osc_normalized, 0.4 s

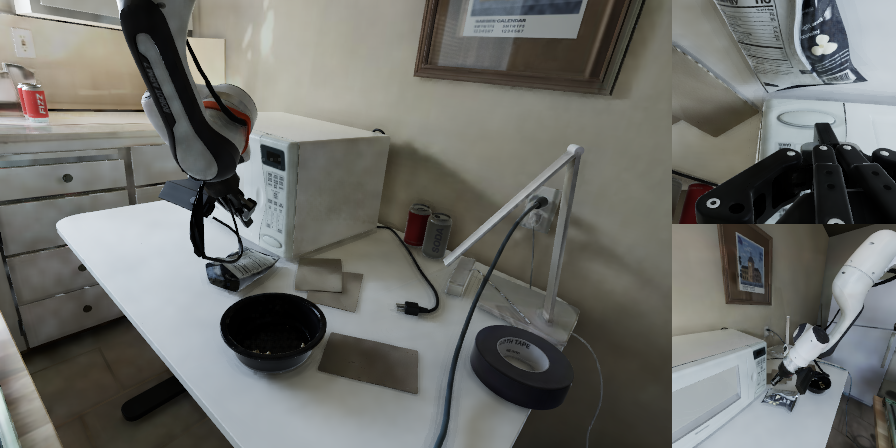R 546 140 121, 55 4 -84, -11 99 -2, 1. Camera 76 -520 454, 71 59 -37, 67 -74 10

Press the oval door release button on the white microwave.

[0.151, 0.005, -0.233, 0.006, -0.017, 0.019, 0.99]
